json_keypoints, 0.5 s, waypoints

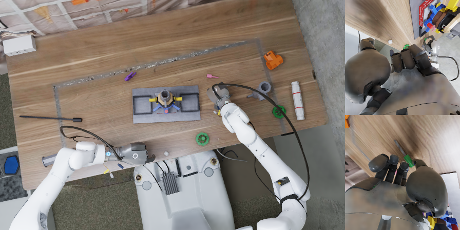R 543 -241 33, 0 -29 -96, -100 0 1, 13, tips -44 -148 236, -43 -171 236, -11 -127 172, 11 -127 167, 23 -134 139. L 347 133 98, 25 -21 -94, 0 -98 22, 54, tips -79 133 220, -78 200 222, -32 148 127, -13 151 125, 2 166 111. Camera 290 20 1384, 16 -3 -99, -21 -98 0
{"right": {"points": [543.7, -206.8, 148.3, 559.8, -241.4, 33.3, 526.5, -241.4, 33.5], "thumb": [-43.5, -147.6, 235.6], "index": [-43.5, -170.6, 235.5], "middle": [-10.8, -127.2, 172.5], "ring": [10.7, -126.6, 166.7], "little": [22.8, -133.9, 139.4]}, "left": {"points": [316.9, 157.9, 211.6, 347.0, 96.8, 106.2, 347.2, 168.7, 90.2], "thumb": [-78.7, 133.3, 220.4], "index": [-78.1, 199.9, 221.9], "middle": [-32.0, 147.9, 127.4], "ring": [-13.1, 150.7, 125.4], "little": [1.9, 165.8, 111.3]}}

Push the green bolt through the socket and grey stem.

{"right": {"points": [545.3, -208.8, 165.9, 555.8, -243.6, 51.0, 535.8, -243.6, 51.0]}, "left": {"points": [317.0, 157.9, 211.6, 347.1, 95.6, 106.5, 347.2, 169.8, 90.0], "thumb": [-78.7, 133.4, 220.4], "index": [-78.0, 199.6, 221.9], "ring": [-13.1, 150.7, 125.3]}}
